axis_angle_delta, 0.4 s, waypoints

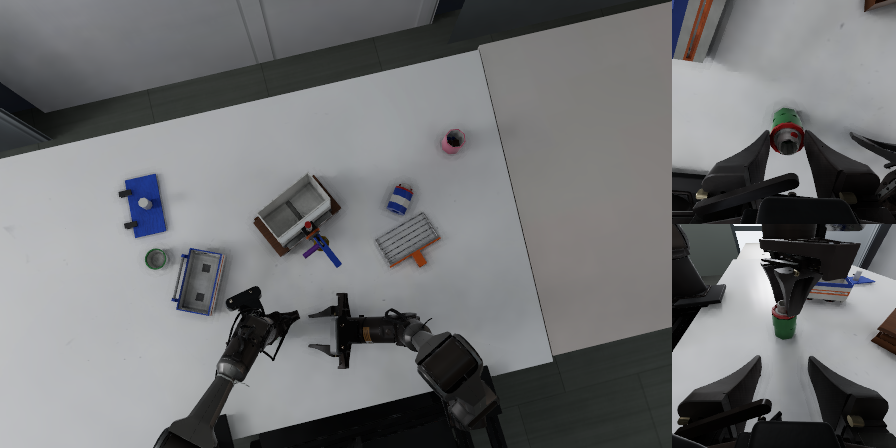R 221 -7 46, 17 86 -48, 98 -21 -2, 61. L 249 96 67, 0 -1 -100, 20 -98 1, 45. Camera 237 -64 1499, 15 -3 -99, -22 -98 0

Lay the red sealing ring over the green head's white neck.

right position: 0.0 0.0 0.0; rotation: -1.00 0.03 -0.04 0.2; gripper: 6.2
left position: 0.0 0.0 0.0; gripper: 6.0
